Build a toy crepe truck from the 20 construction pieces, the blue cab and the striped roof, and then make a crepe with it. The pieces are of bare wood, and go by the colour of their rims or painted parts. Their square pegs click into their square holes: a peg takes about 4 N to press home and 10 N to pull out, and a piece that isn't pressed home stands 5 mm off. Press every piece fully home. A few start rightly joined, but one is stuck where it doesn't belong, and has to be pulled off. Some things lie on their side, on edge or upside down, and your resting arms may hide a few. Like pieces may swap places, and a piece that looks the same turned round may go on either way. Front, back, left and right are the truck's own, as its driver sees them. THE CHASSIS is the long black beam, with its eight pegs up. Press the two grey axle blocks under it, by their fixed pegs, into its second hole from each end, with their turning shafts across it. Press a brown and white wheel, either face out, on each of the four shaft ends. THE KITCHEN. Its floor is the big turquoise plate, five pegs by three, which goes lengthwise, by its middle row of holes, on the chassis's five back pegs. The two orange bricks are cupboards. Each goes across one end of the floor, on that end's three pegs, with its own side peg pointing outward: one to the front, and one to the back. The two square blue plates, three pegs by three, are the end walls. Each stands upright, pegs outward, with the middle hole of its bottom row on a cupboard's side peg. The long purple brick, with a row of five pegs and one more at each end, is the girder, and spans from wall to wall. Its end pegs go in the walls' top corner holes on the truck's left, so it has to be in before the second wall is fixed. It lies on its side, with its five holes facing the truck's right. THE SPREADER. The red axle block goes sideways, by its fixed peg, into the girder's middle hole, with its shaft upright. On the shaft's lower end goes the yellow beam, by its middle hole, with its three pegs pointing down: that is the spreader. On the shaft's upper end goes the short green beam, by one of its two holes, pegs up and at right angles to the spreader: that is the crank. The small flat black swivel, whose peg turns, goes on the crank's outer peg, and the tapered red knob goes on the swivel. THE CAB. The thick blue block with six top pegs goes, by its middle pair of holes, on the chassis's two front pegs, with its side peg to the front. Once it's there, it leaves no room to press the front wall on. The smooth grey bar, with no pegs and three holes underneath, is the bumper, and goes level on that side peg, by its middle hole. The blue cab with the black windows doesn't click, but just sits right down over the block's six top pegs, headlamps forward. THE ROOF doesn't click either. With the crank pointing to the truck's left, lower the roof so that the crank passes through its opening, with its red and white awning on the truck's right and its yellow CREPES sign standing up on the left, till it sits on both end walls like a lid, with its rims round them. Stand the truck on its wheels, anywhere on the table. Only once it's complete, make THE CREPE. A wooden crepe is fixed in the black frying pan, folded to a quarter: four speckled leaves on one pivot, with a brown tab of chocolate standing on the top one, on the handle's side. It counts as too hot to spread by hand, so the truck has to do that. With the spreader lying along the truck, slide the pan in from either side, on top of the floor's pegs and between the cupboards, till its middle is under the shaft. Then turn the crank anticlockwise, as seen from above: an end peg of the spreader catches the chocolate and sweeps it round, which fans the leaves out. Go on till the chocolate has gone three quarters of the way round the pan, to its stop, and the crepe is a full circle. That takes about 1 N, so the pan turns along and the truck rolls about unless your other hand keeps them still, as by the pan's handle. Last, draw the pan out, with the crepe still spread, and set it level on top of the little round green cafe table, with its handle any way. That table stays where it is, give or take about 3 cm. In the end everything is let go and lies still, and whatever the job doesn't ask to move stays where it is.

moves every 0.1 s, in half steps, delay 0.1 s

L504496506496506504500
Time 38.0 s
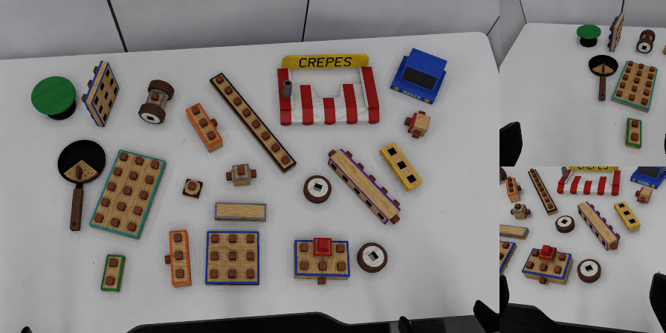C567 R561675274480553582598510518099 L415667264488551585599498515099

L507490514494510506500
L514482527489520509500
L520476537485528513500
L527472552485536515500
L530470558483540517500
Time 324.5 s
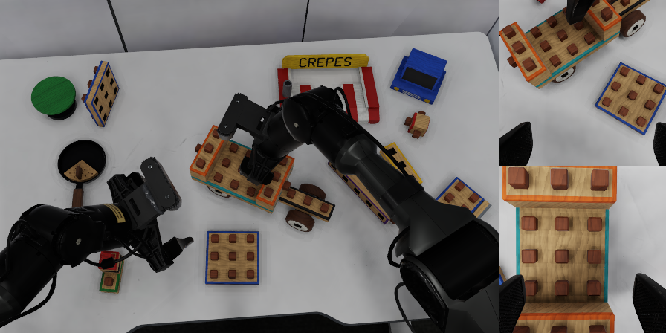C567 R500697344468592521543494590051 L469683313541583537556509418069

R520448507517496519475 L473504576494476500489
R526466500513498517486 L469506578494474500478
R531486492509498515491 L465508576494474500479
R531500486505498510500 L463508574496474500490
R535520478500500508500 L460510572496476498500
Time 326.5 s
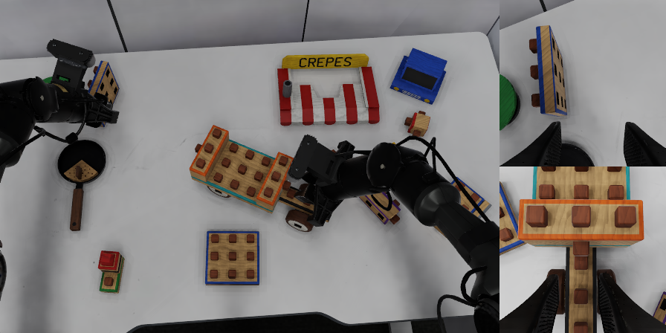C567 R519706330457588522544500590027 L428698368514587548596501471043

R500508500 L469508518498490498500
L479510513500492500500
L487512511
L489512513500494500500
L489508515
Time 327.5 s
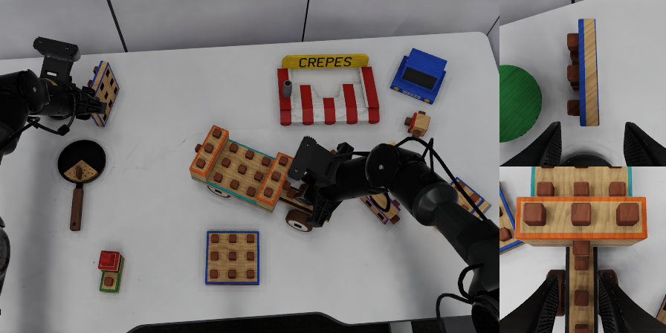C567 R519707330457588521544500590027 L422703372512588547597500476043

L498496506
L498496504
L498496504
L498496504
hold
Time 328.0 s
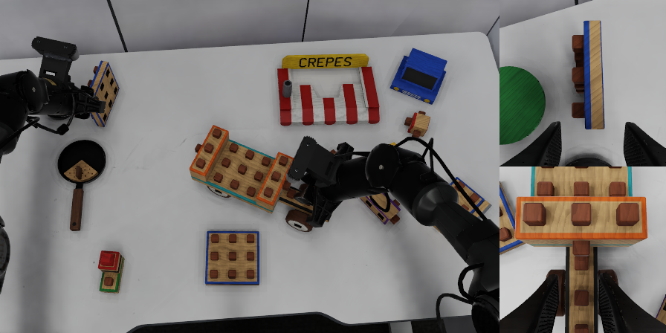C567 R519707330457588521544500590027 L422703373511587548597500477043

hold
hold
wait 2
R492514504 L498508502
R484526507 L496514506
R479532509 L499526512
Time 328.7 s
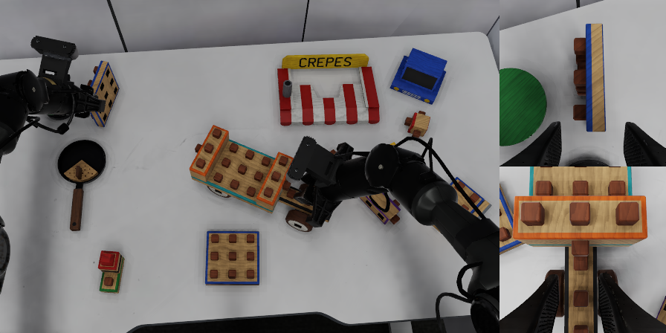C567 R519710331457588521545500589027 L422704373511587549598500478043

R480528507 L503534516
R480522505 L505532518
R484512501 L503518512
R486510501 L503512512
R488508501 L505510512
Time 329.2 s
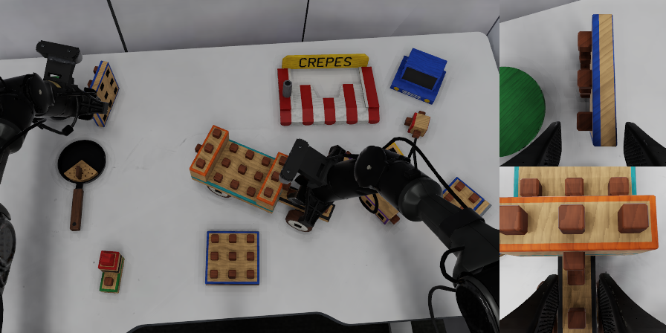C567 R517714332458588522546500589027 L421709375510587548598500479043

R486510501 L505512512
R486508501 L505512510
R486508501 L507512510
R486508501 L509512513
R488504501 L509508511
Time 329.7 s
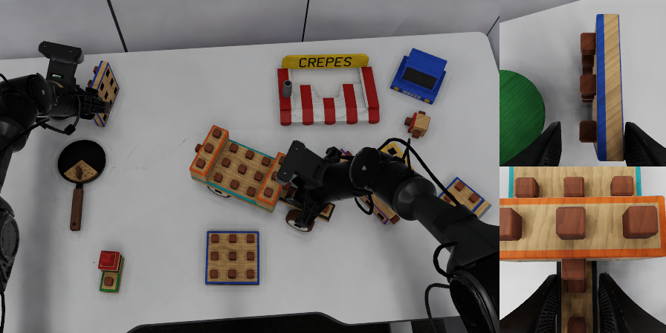C567 R515717332458588521546500589027 L421712377510587548598500479043

R490500501 L510504507
R492498500 L508500502
R492496500 L508498502
R492496500 L508500502
R492496500502498500473 L508500502500502500460
R492496500502500500473 L506500502500500500460
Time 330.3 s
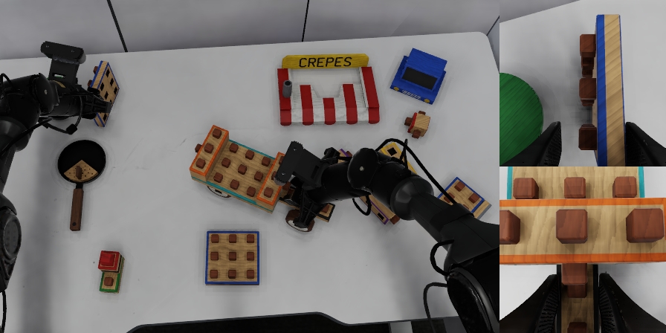C567 R515717332458588521545500589013 L422713378510587548598500478027

R496496502502500500487 L504500500500500500473
R496498502500500500488 L502500500500500500474
R498498500500500500488 L502500500500500500474
hold
hold
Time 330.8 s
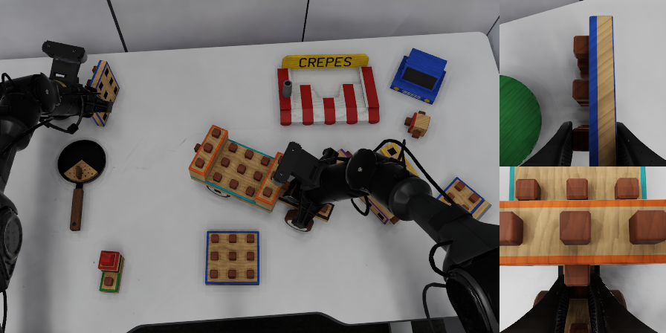C567 R514717332458588522545500589013 L422713378510587548598501478027

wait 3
L500482500
L500464500
L517448491
L531436484500504500490
L552440471500506502490
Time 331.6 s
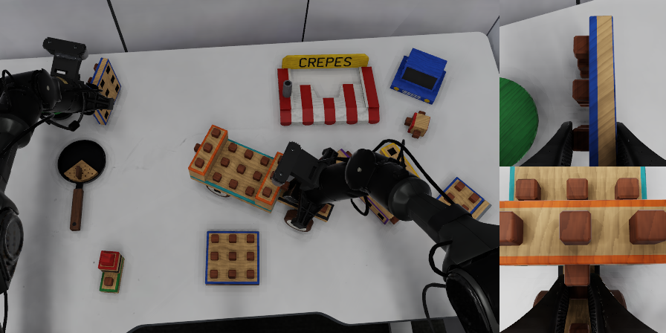C567 R514717332458588522545500589013 L426707377511587547597500477027

L566448464500508502490
L569462460500508502490
L567474454498508502490
L563478450500508502490
L561476450500508502490
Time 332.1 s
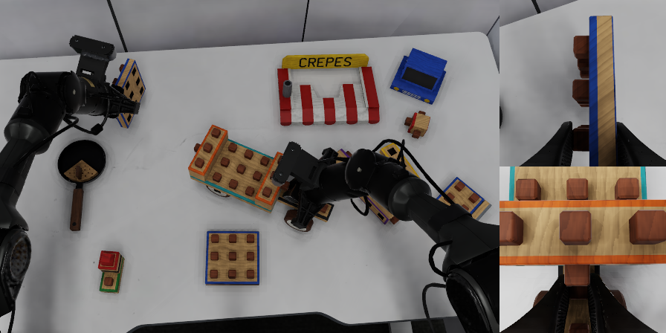C567 R514717332458588522545500589013 L440702369513588546596500472027

L559472450502508502490
L559472450504508502490
L557472449504508502490
L555474445506510502490
L549476447506508500490
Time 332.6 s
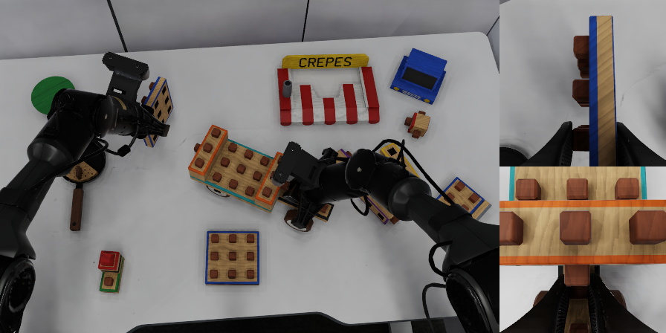C567 R514717332458588522545500589013 L455698357515588544593502465027

L541478452506508500490
L532480462504506500490
L526482472
L519484477
L515486481504502500490
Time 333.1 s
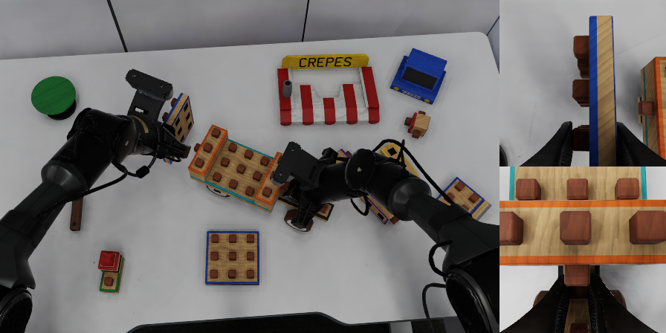C567 R514717332458588522545500589013 L463696349516588544592503461027

L511488485
L509488489
L509488491
L509488491
L509488489504502500490
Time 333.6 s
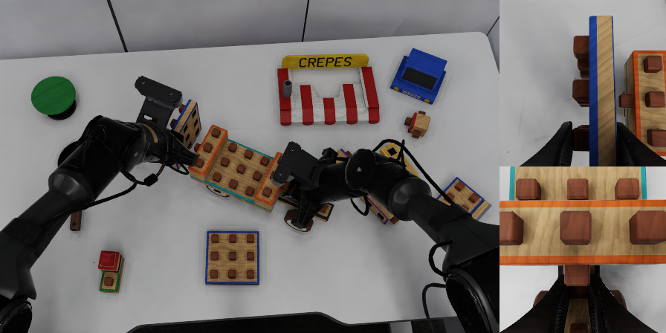C567 R514717332458588522545500589013 L466696346516588544592503460027

L504488492
L500488496
L496490500
L496490502
L494490502
L494490502
L496492502
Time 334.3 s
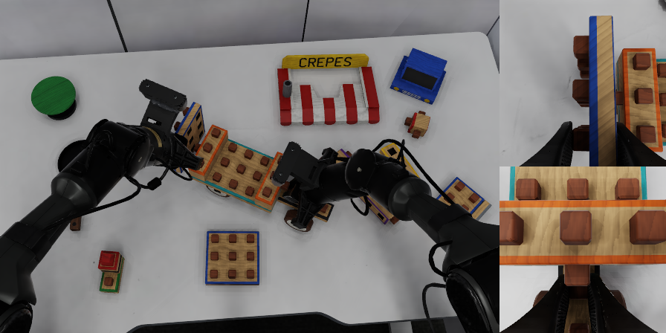C567 R514717332458588522545500589013 L467695346517588545591503460027

L496494502
L496498502
hold
hold
hold
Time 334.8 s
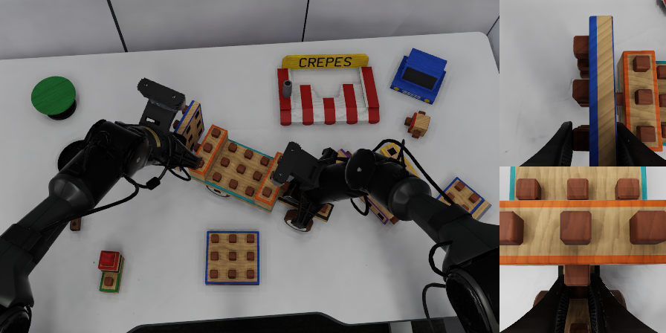C567 R514717332458588522545500589013 L466695346517587546591503460027

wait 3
L502498498
L504498498500502498490
L506498498
L506500498
L506500498
L506500496
L506500496
L506502496
L506500496
L506500496
L506500498
L504500498
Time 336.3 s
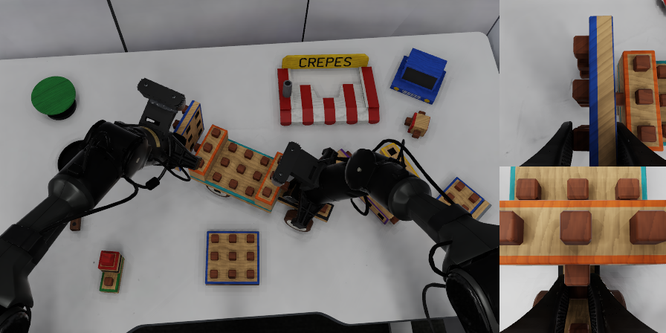C567 R514717332458588521545500589013 L466694346517587546591504459027

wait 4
L500498500
L502498502
L504498500
L506498498
L506498498
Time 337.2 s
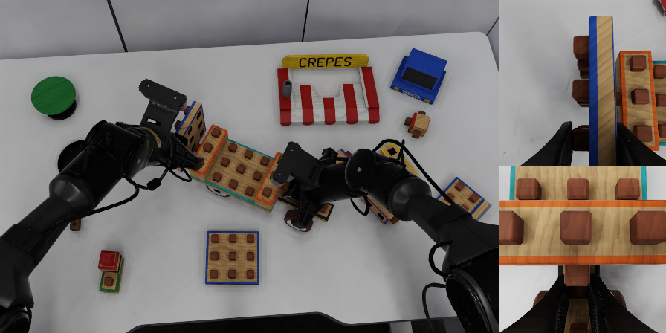C567 R514717332458588521545500589013 L467694345518587546591503458027

hold
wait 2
L502498500
hold
L504498500
L506498498
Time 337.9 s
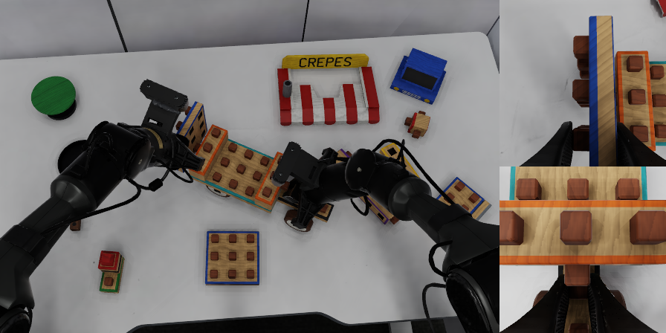C567 R514717332458588521545500589013 L468694345518587546591503459027

L506500498
L506502496
L504502498
L502502498
hold
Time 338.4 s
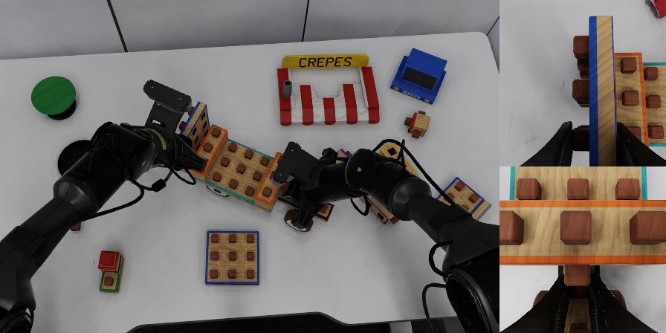C567 R514717332458588521545500589013 L469694345518587546591503459027

hold
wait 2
R494494504502500502490 L519502491496502496490
R488488507504498502490 L537500482495506492490
R483484509506498504490 L548500477495508490490
R477480511506498504490 L558498472495508486490
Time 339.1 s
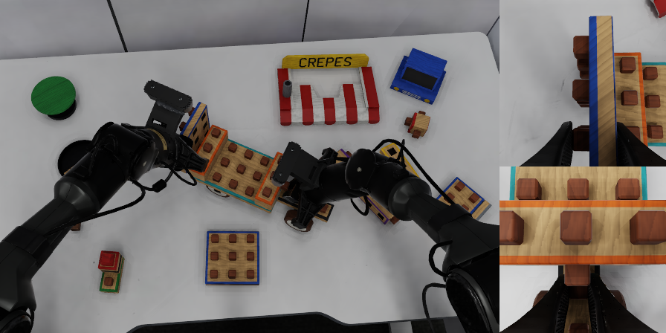C567 R514717332458588521545500589013 L470694344519587545591502459027

R479480511506500504490 L554498475495508488490
R479482511506500504490 L545500479495506490490
R477480513508500504490 L545500479497508490490
R479480513508498504490 L545500479497508490490
R479480513508498504490 L545500479496506492490
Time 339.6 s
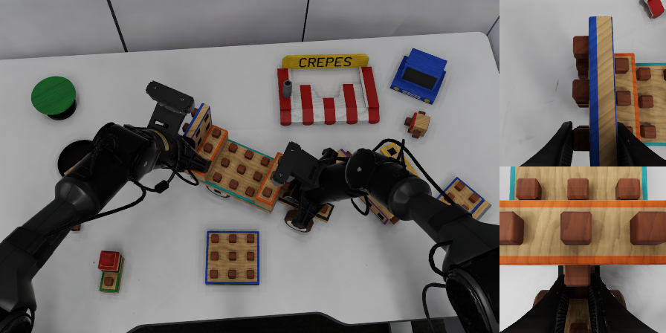C567 R514717332458588521545500589013 L470694344520587545591501459027

R483484509506500504490 L533500484496506494490
R486488507 L525502488498504496490
R490490507504500502490 L521502491498504498490
R492492505 L516502493498502500490
R492492505 L516502493
R494494506 L510502495500502500490
R496496504 L506502498500500502490
R498498502502500502490 L500504500502500504490
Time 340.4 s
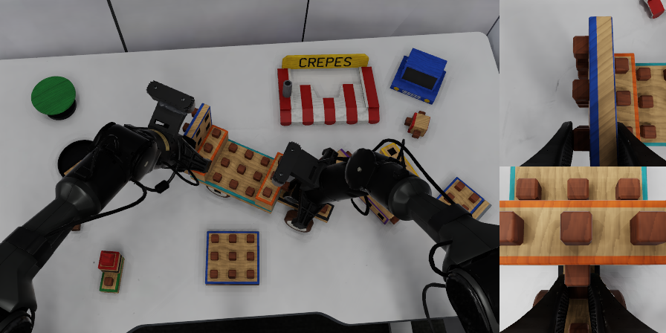C567 R514717332458588521545500589013 L471694344519587545591502459027

R500500502 L496504502
L496504502
L498504502
L498504502
L498504502
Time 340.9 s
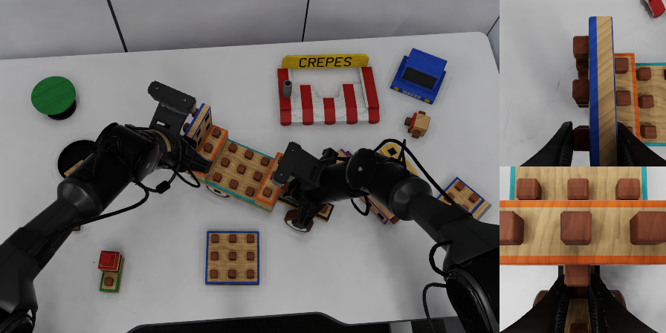C567 R514717332457588521545501589013 L471694344518587546591503459027

L498504502
L498504502
L498504502
L498504502
hold
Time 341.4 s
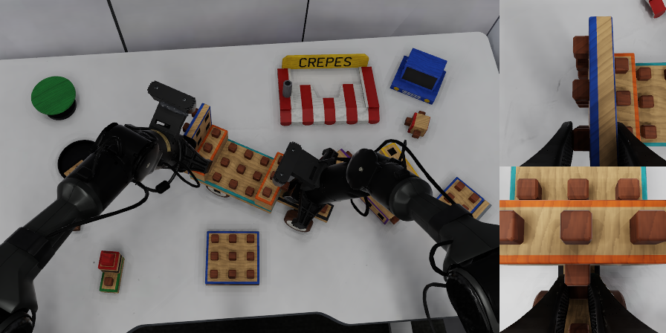C567 R514717332457587522545500589014 L471694344518587546591503459027

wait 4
R500500500500500498515 L498502502500498502515
R500500500500500498515 L498502500500498502515
R500500500498500498511 L500502500500498502512
R500504496
R500506494
R500506492
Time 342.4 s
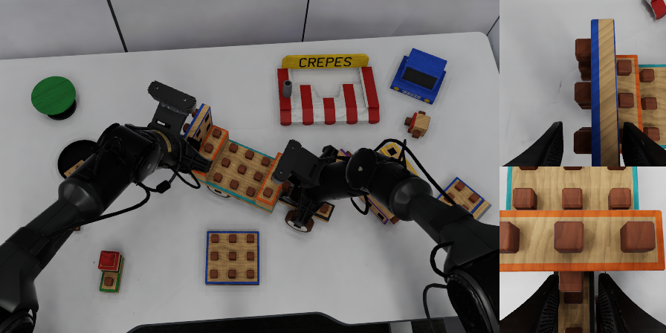C567 R514716333457587524545498589027 L471694344518587547591504459040

R500506492
R506494492 L495488490
R513480489 L493476484
R525458486 L488456473
R531442484 L484438465
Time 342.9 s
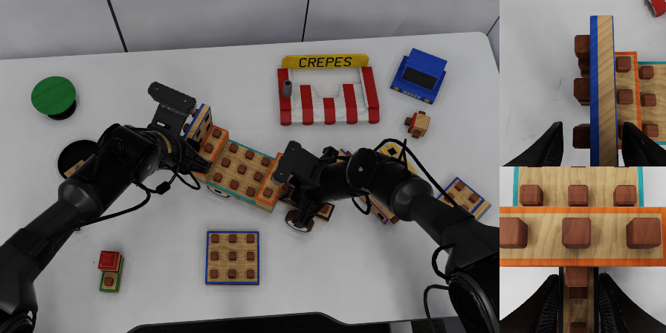C567 R515712331457588522544499590027 L470690342517587546591504459040

R527458490 L488450473
R518478493 L493472484
R510494499 L496488492
R508496500 L498492494
R506498500 L498492496
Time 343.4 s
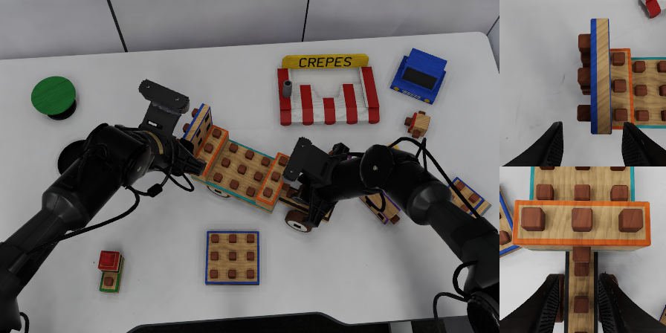C567 R518708330457588522544499590027 L469686340517587546591504460040

R506498500 L500494496
R506498500 L500496498
R504498500
hold
hold
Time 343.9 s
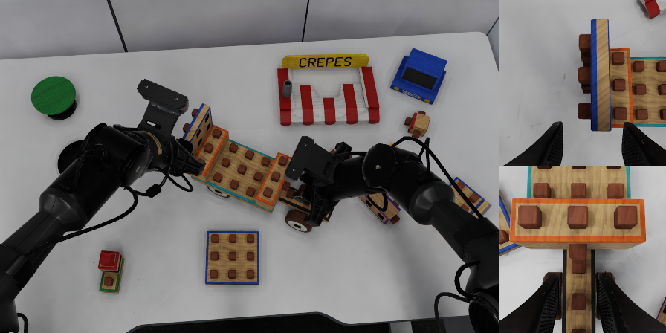C567 R518708330457588522545499589027 L468685340517587546591504460040

hold
R518506507498502498500
R537510516496506494500
R559516524493508488500
R572520529489510483500
R567522524489510485500
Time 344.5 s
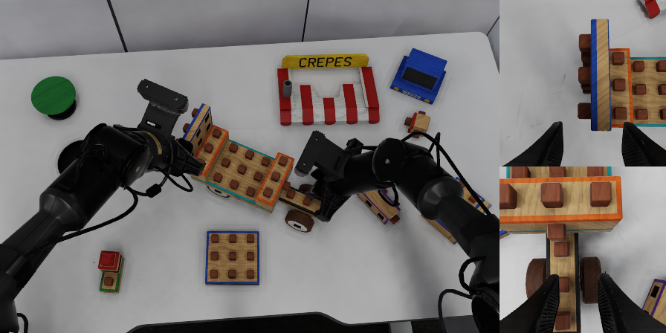C567 R528709334464591521549500587027 L468685340517587546591504460040

R571524520489510485500
R575524521487512485500
R581524521487512483500
R555520513491508487500
R558518510491508487500
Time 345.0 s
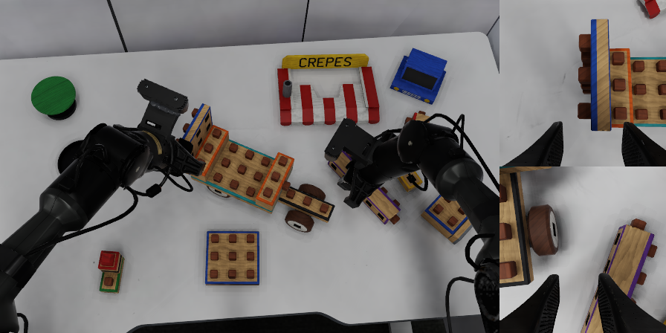C567 R542713338474595517555500583027 L468685340517587546591504460040

R566518510489510487500
R581520513487514483500
R558518508491510487500
R558516504489510487500
R566516502489512487500
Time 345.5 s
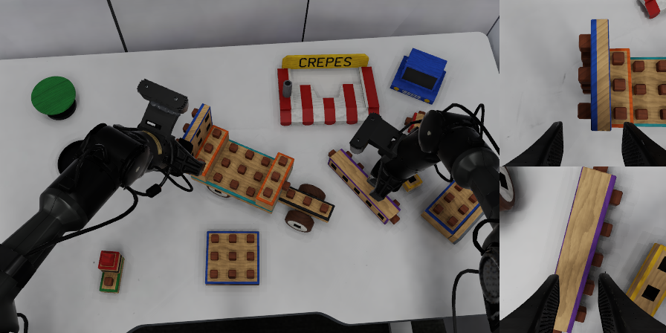C567 R557715339485598512562500578027 L468685340517587546591504460040

R582518503487514485500
R560516502491510489500
R558514500489510487500
R560514498489510487500
R562512498489510487500
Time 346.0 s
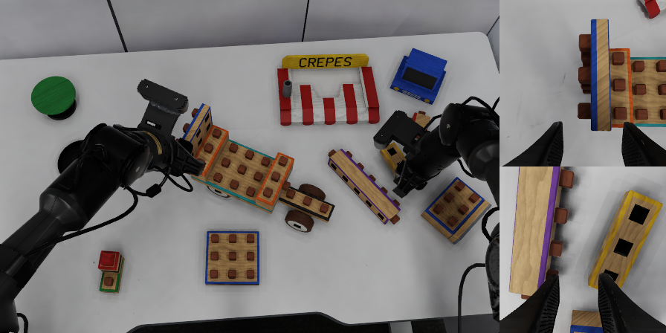C567 R569717339493600507568499573027 L468685340517587546591504460040

R556512497491510489500
R540512498493508492500
R532514498494506494500
R526516498494504496500
R522518497494504496500
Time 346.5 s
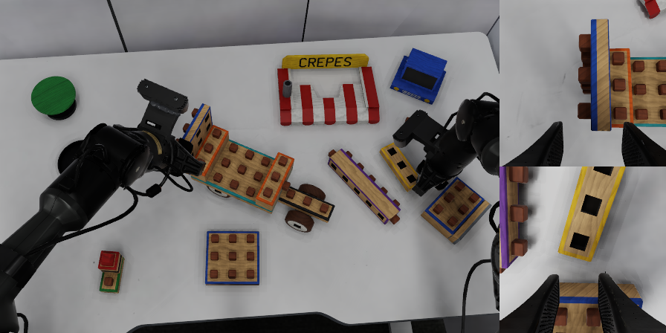C567 R579718339499600503572498569027 L468685340517587546591504460040

R520516497494504496500
R518516499496502496500
R518514499496502498500
R516514499496502498500
R514514501
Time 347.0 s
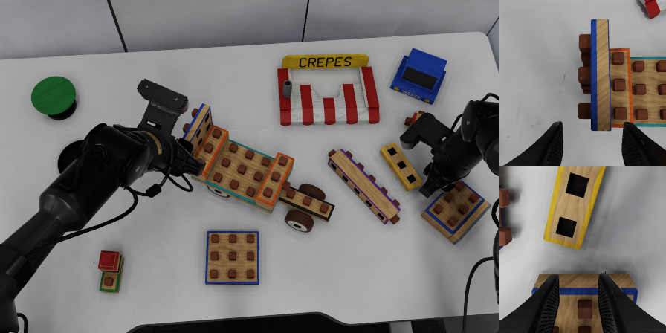C567 R583720338502600501574498568027 L468685340517587546591504460040

R508510500
R504508500
R502508502
R500508502
R500508502
R502508502
R500506502
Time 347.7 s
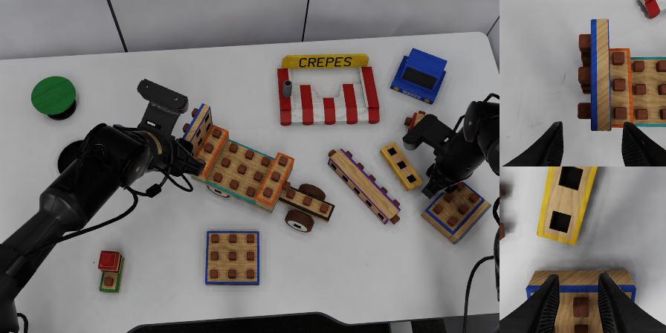C567 R583721338502600500574499567027 L468685340517587546591504460040

hold
hold
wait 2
R500520502
R498540502
R498550502
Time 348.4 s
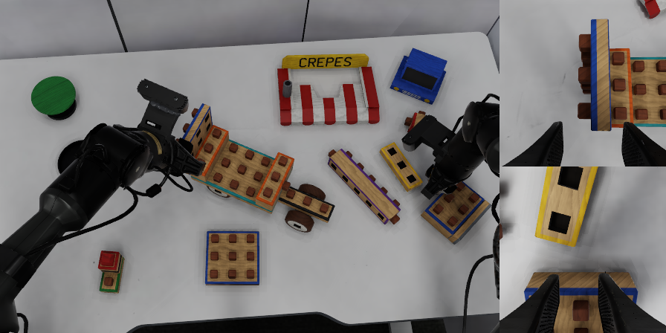C567 R583723338502600499574499567027 L468685340517587546591504460040

R496554498
R507536488
R515520479
R515510481
R517504481
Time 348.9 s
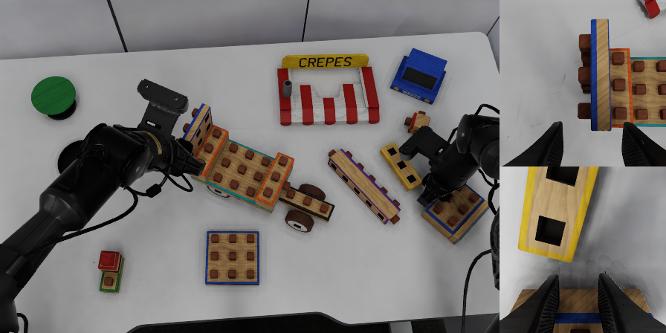C567 R585730337502600499574499567027 L468685340517587546591504460040

R517502479
R517502479
R505486486
R494472494
R494476496
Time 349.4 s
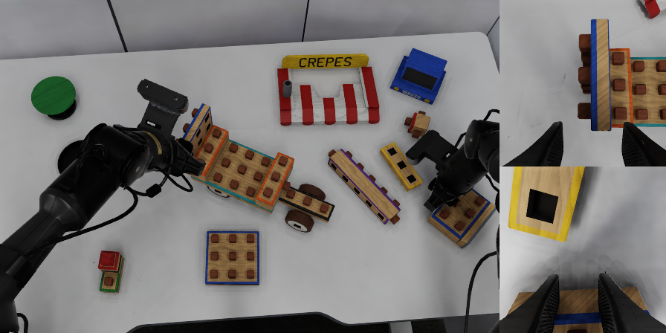C567 R587729335502600500574498567027 L468685340517587546591504460040

R494482498
R496488498
R496490498
R496492498
R496490498
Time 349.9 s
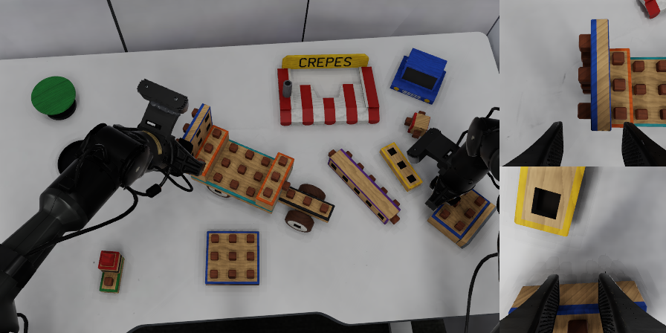C567 R587728335502600500574499567027 L468685340517587546591504460040

R496492498
R498496498
hold
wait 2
R490492503506502500500
R483482509512504503500
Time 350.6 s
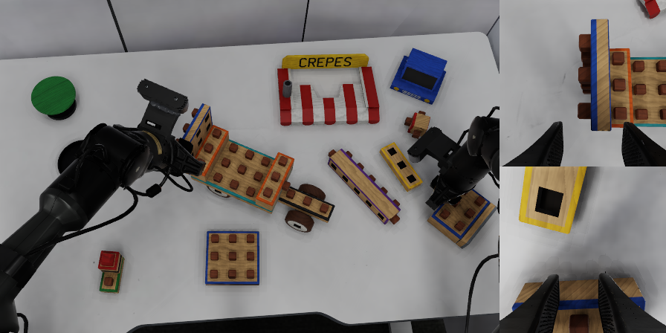C567 R586726335502600501574498567027 L468685340517587546591504460040

R471464516522506507506
R460454524529510512506
R452440529539514516512
R448434533543516517510
R448434533545518519514
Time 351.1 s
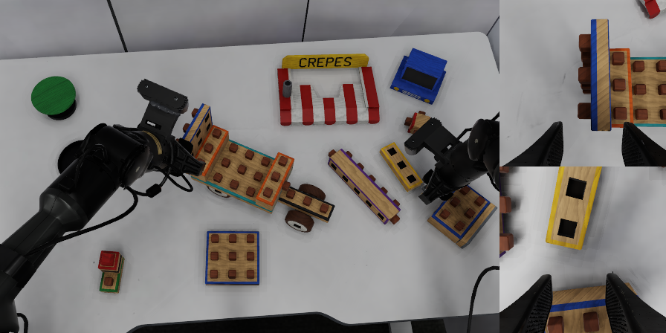C567 R578714339496597522578489561044 L468685340517587546591504460040

R450438531543520521510
R452460535539524524510
R454480539534528526507
R459502540528534528500
R467512540524538526500
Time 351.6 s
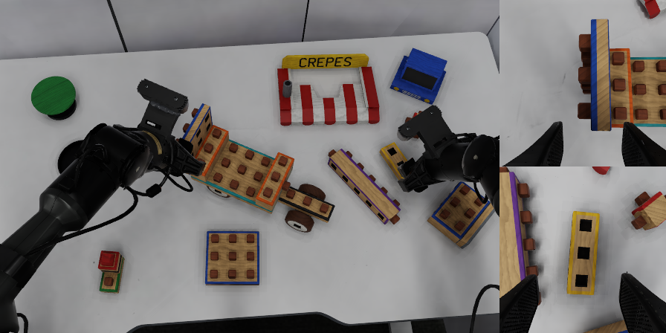C567 R568708345487588546589490544057 L468685340517587546591504460040

R480518535521542523500
R492526532519546521500
R505534522515550517500
R517536517511552515500
R529536514509554511500
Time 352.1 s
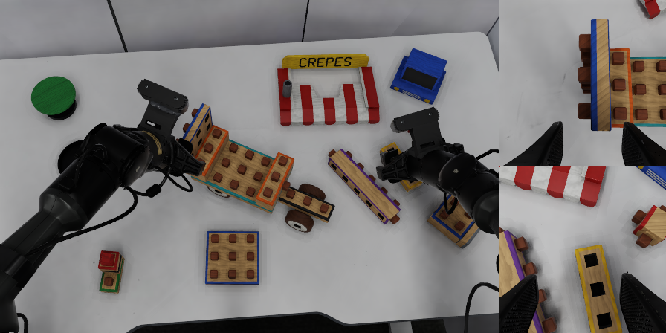C567 R567712349492581558599499515057 L468685340517587546591504460040

R535536512510554507500
R542530527510554503500
R545524543512552501500
R549520549510548497500
R545512551510542497500
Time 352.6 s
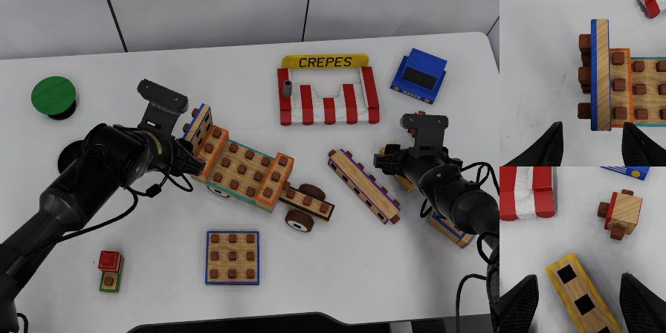C567 R573717354508577564599503484057 L468685340517587546591504460040

R539510545508534495500
R530508530506524494500
R525512522504518494500
R521514519502514496500
R519514517502512498500
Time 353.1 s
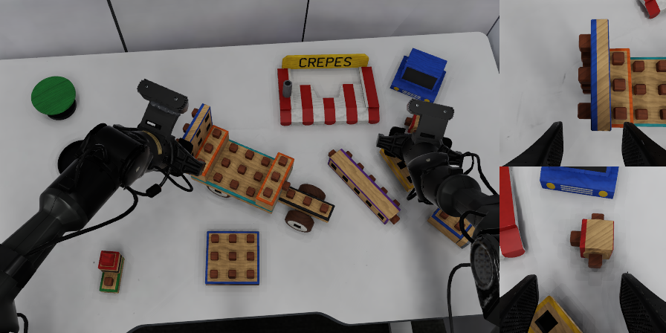C567 R577719361519574565595502470057 L468685340517587546591504460040

R519514515502512498500
R519514515502512498500
R521514515502510496500
R519512515502510496500
R517508511500508496500
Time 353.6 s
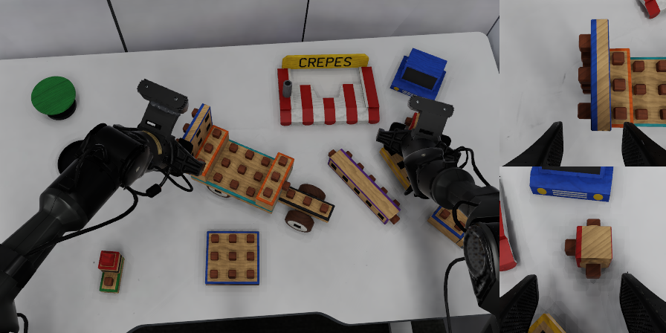C567 R578721363521574564594503466057 L468685340517587546591504460040

R516504507500506496500
R514504503500506496500
R514506501500504496500
R514506501500504496500
R514506501500504496500
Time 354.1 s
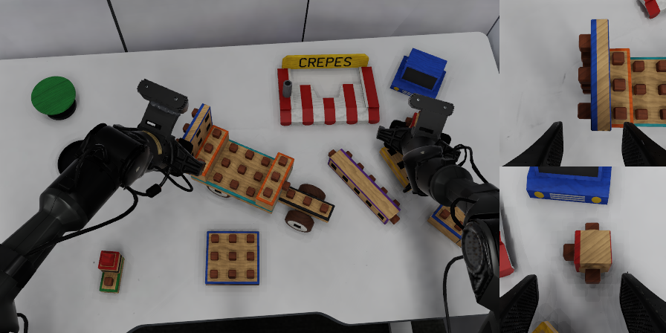C567 R579721364522573564594502465057 L468685340517587546591504460040

R510502501
R508500500
hold
hold
hold
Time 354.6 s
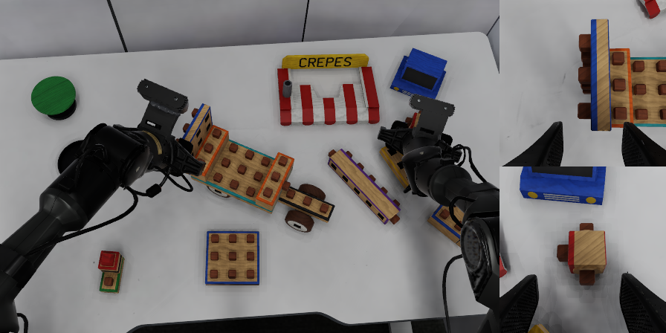C567 R579722364524573564593501464057 L468685340517587546591504460040

R503512512
R509520523
R509518519
R511518517
R511516517
